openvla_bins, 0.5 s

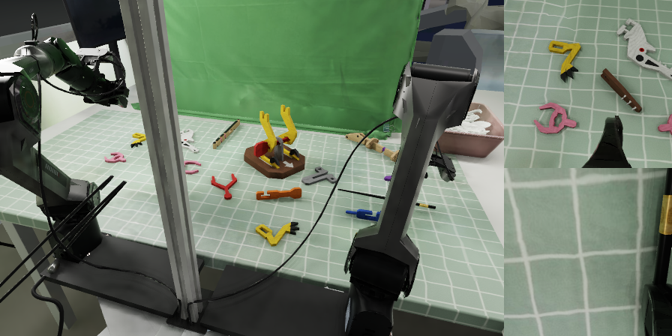R 378 77 815, -2 86 51, -31 48 -82, 5. L -357 -176 842, 14 16 98, 98 10 -16, 42. Camera 531, 0 -84 -54

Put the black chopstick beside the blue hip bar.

137 141 109 126 187 165 0 128 128 128 128 128 128 110
